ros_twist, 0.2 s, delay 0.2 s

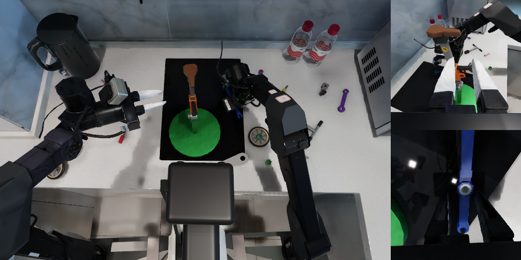R 482 -172 18, 21 6 -98, 36 -93 2, 28. L 355 65 362, 30 -94 -15, -95 -30 -3, 18. Camera 74 -20 929, 32 0 -95, -4 -100 -1

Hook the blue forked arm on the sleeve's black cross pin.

right_twist: {linear: {x: 0.002, y: 0.000, z: 0.003}, angular: {x: 0.01, y: 0.02, z: -0.01}}
right_gripper: {position: 0.000}
left_twist: {linear: {x: 0.000, y: 0.000, z: 0.000}, angular: {x: 0.00, y: 0.00, z: 0.00}}
left_gripper: {position: 0.017}
